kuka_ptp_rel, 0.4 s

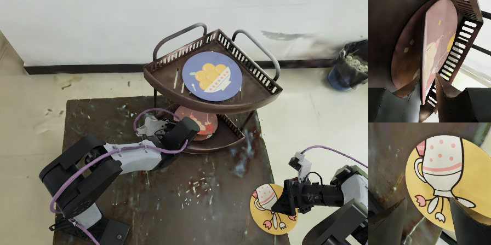R joints -27 113 72 -72 -33 -68, 248 -284 50, -3 63 -77, 55 -64 -54, 58. L joints -30 98 44 8 -27 -113, 392 58 65, 76 7 -64, 64 3 77, 18. Camera 8 -2 895, 43 9 -90, 33 -94 6

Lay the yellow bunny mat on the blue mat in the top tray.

R: PTP_REL {A1 -8.11, A2 7.57, A3 7.00, A4 -7.07, A5 -2.31, A6 4.33}
L: PTP_REL {A1 -3.22, A2 -9.39, A3 -1.28, A4 -9.72, A5 -2.14, A6 0.53}
L: GRIP(26.6)
